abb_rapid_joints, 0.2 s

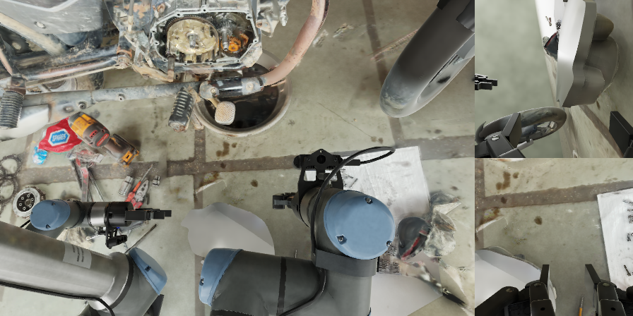R joints -86 -72 -130 -55 100 -6, 395 -224 301, 22 19 -96, 20 -97 -14, 36. L joints -25 -119 -139 -94 54 273, 301 127 127, 20 -97 -12, 12 15 -98, 84. Camera 290 -176 944, 26 16 -95, 21 -97 -10
T_ROB_R: MoveAbsJ [-86.0,-71.7,-129.6,-54.9,100.2,-6.2], vmax, fine, tool0;
T_ROB_R: g_MoveTo 36.1;
T_ROB_L: MoveAbsJ [-24.7,-119.3,-138.9,-93.5,54.2,273.1], vmax, fine, tool0;
T_ROB_L: g_MoveTo 83.5;

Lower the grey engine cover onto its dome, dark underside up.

T_ROB_R: g_MoveTo 35.4;
T_ROB_L: MoveAbsJ [-22.9,-113.9,-137.4,-100.4,56.0,273.3], vmax, fine, tool0;
T_ROB_L: g_MoveTo 86.6;
